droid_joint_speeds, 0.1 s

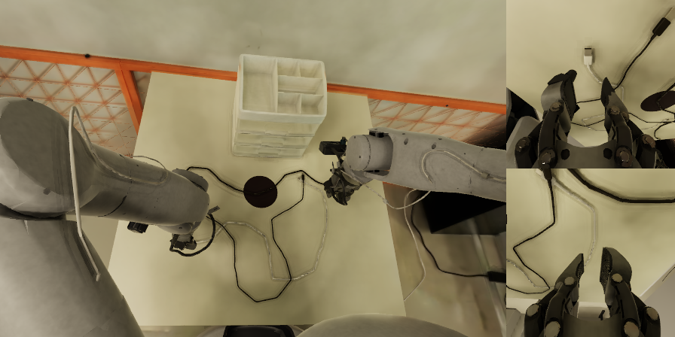R joints 20 -81 -54 -74 62 28 40, 456 -120 78, 0 0 -100, 12 -99 0, 22. L joints -35 -58 74 -112 -145 18 19, 319 272 78, 1 0 -100, 97 -24 1, 29. Camera 125 211 863, 44 -11 -89, 2 -99 14

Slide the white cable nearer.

[-0.28, -0.08, -0.04, 0.30, -0.06, -0.14, -0.04, 0.90, 0.35, -0.12, -0.06, 0.25, 0.08, -0.08, -0.06, 0.80]
